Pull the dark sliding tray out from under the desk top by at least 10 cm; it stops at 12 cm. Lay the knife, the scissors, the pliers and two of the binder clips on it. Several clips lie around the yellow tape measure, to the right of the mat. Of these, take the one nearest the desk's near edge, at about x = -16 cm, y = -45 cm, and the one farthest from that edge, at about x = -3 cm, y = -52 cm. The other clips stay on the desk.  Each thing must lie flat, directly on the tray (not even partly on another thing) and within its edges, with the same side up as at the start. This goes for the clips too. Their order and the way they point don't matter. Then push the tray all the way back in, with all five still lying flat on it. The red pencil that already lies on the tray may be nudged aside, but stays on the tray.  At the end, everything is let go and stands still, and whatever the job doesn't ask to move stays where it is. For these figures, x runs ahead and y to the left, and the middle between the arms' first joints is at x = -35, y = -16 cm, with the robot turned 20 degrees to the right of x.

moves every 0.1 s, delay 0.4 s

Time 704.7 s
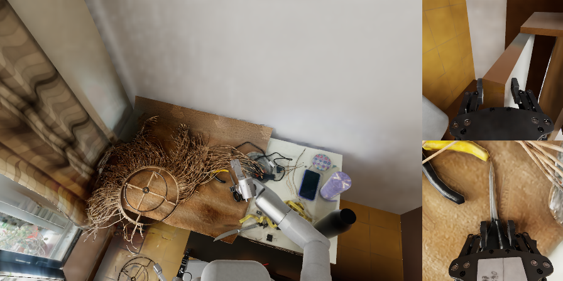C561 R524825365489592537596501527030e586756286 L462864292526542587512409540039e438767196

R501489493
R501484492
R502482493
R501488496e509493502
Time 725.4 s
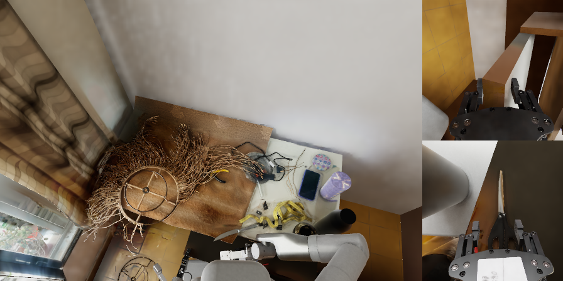C561 R520840281462593496490501600055e613738279 L462864292526542587512409540039e438767196

R495466513501503503507
R493469520500503503500
R493476530501504503500
R492481534502504503500
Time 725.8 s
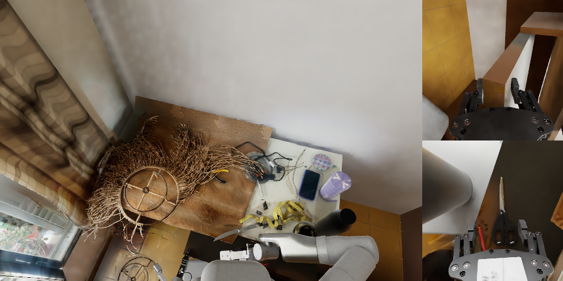C561 R520826281462592497493500600063e617733277 L462864292526542587512409540039e438767196

R494488537501504503500
R493491538501504503500
R492494538501504503500
R491496537501503503500
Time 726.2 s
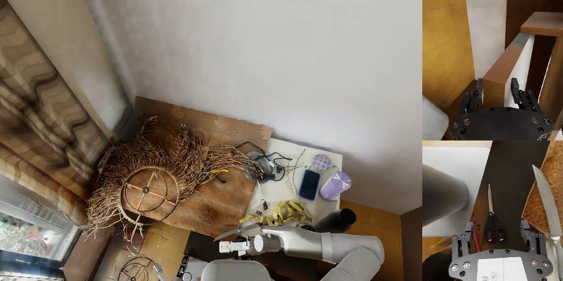C561 R517817290458591499498500600067e618730277 L462864292526542587512409540039e438767196

R492498537501503502500
R492498537501503502500
R491497537501503503500e491506507
R491497537501503503500e490507507
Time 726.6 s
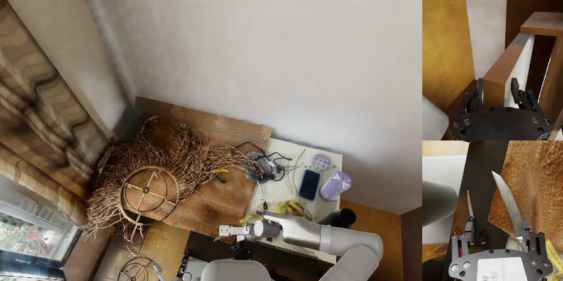C561 R516815304455589502503500600067e616729280 L462864292526542587512409540039e438767196

R491498535501504503500
R491499535501504503500
R491498535500503503500
R491498536500503503500
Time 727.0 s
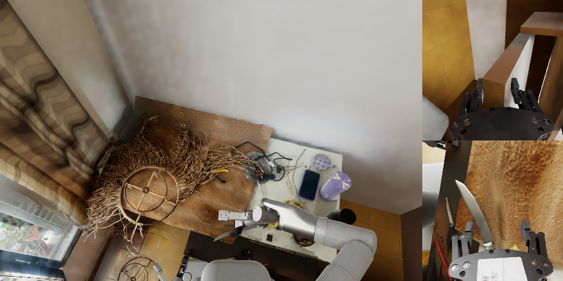C561 R514815319452588504508499600067e613730283 L462864292526542587512409540039e438767196

R491497537501503503500
R492497536501503503500
R491497537501504503500
R491497537501504502500
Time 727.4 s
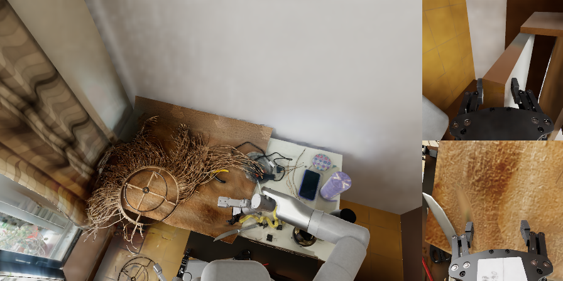C561 R512815333450586507513499599067e608732287 L462864292526542587512409540039e438767196

R490497536500503502500
R490496537500503503500
R491496537501503503500e479507509
R492497537501503503500e478508508
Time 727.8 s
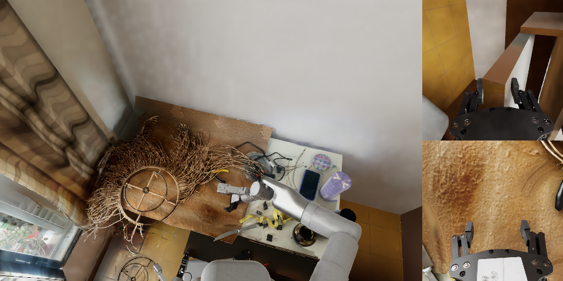C561 R510816347448585510518499598067e602732292 L462864292526542587512409540039e438767196

R490498535500504503500
R491499532500504502500
R493498521
R494497518501501502500
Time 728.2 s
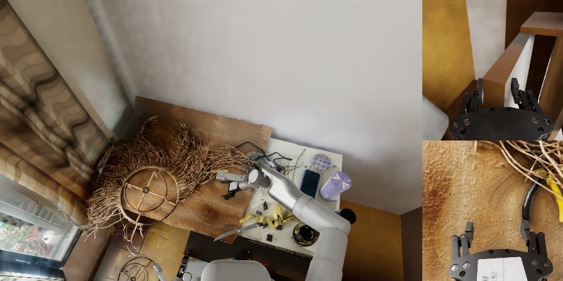C561 R508815362445583513522500598067e594734296 L462864292526542587512409540039e438767196

R494497518501501502500
R494497518
R495496515501501501500
R496496511
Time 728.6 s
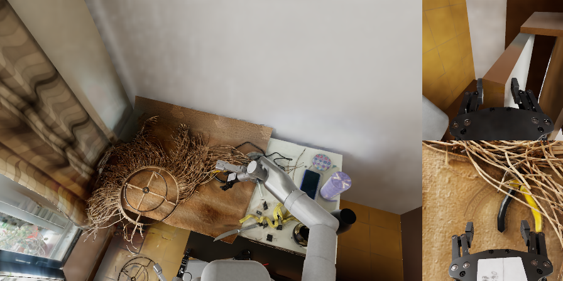C561 R507815372444582515526500597067e586735299 L462864292526542587512409540039e438767196

R496497508501501501500
R495497508
R495497508
R495497508500500501500
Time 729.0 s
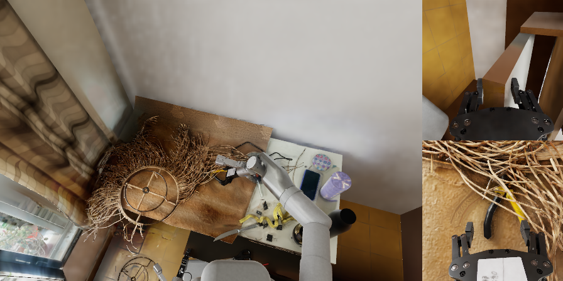C561 R506815377444581516528500596067e580735301 L462864292526542587512409540039e438767196

R496497508
R497497506
R497497503
R497497501
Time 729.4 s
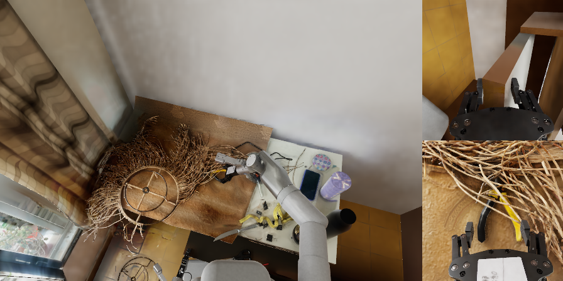C561 R506815380443581517529500596067e577735302 L462864292526542587512409540039e438767196

R497498500
R497498500
R497498500
R498499500
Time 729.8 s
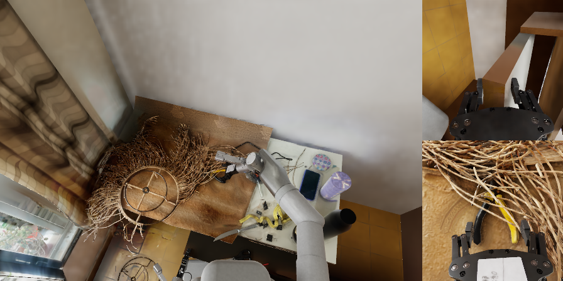C561 R506815382443580517529501596067e575735302 L462864292526542587512409540039e438767196

hold
hold
hold
R492510501500499501500
R485519502
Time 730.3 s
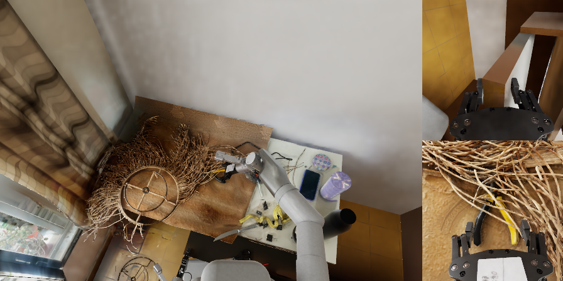C561 R505814382443580517529500596067e573736302 L462864292526541587512409540039e438767196

R484525500499499500500
R487524501
R494515501
R497510500
R499507501
R499506499500500499460
